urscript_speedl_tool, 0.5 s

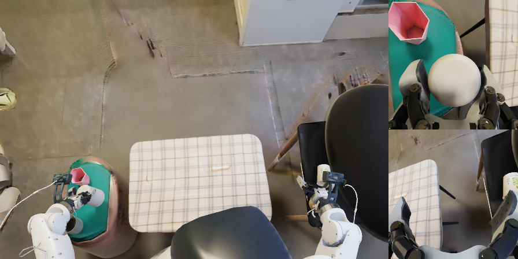R 440 1182 324, -10 46 88, 95 30 -5, 118. L -444 1265 294, 21 74 64, 96 -29 2, 76. Camera 1375, -1 91 41, 100 1 0

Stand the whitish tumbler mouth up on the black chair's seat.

speedl(in_tool([-0.036, -0.093, 0.013, 0.25, 0.03, 0.21]), a=5) # right
rq_move(36) # right
speedl(in_tool([0.016, 0.123, 0.009, -0.31, -0.01, -0.19]), a=5) # left
rq_move(106) # left
